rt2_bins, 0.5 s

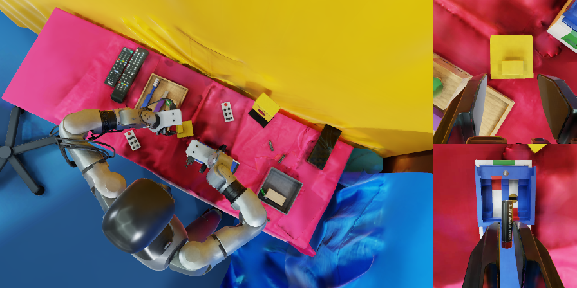R 247 13 85, 0 34 -94, 99 15 6, 9. L 260 171 66, 33 -36 -87, -71 -70 2, 44. Camera 184 -74 1131, 11 8 -99, 62 -78 0

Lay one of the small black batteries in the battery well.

0 129 134 124 128 127 128 255 128 128 128 128 128 128 116
